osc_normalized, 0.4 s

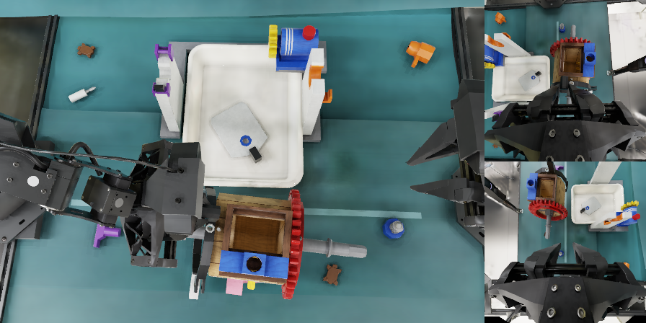R -20 -219 254, 1 57 -82, 100 -1 0, 28. L -68 65 212, 3 -61 -79, -100 1 -5, 17. Camera -176 0 785, 30 2 -95, 3 -100 -1

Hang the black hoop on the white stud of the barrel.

[0.000, 0.000, 0.000, 0.000, 0.000, 0.000, 0.16, 0.004, 0.000, -0.004, -0.003, 0.003, 0.000, 0.92]
